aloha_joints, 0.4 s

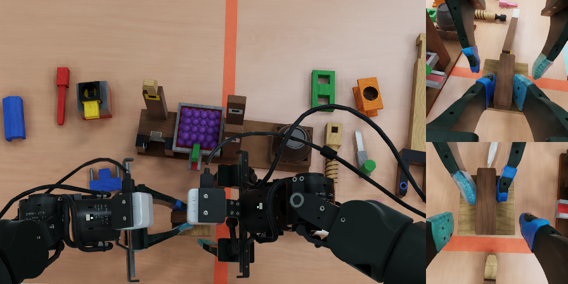R joints 25 30 -72 82 13 31 -15, 187 19 66, 2 66 -75, 100 3 5, 60. L joints -12 -37 58 57 8 -32 -48, 185 48 73, 12 -93 -34, -99 -11 -5, 16. Camera 44 4 914, 29 1 -96, 3 -100 0
[-0.209, -0.645, 1.010, 1.001, 0.147, -0.551, -0.839, 0.17, 0.434, 0.525, -1.252, 1.423, 0.231, 0.536, -0.270, 0.65]

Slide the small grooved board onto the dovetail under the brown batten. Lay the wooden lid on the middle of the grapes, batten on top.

[-0.169, -0.661, 0.977, 1.061, 0.084, -0.527, -0.771, 0.00, 0.411, 0.663, -1.211, 1.564, 0.295, 0.513, -0.283, 0.97]
